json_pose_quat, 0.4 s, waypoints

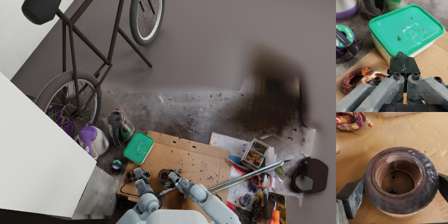R 374 62 20, 44 65 -61, 83 -56 0, 85. L 395 211 156, 76 30 -58, 45 -88 13, 0. Camera 65 15 1439, 48 2 -88, 3 -100 -1
{"right": {"position": [0.374, 0.062, 0.020], "rotation": [0.206, -0.795, -0.419, -0.388], "gripper": 0.085}, "left": {"position": [0.395, 0.211, 0.156], "rotation": [0.050, -0.856, -0.238, -0.457], "gripper": 0.000}}

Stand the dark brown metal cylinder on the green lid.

{"right": {"position": [0.476, 0.147, 0.106], "rotation": [0.224, -0.779, -0.442, -0.384], "gripper": 0.044}, "left": {"position": [0.396, 0.212, 0.160], "rotation": [0.049, -0.853, -0.240, -0.460]}}
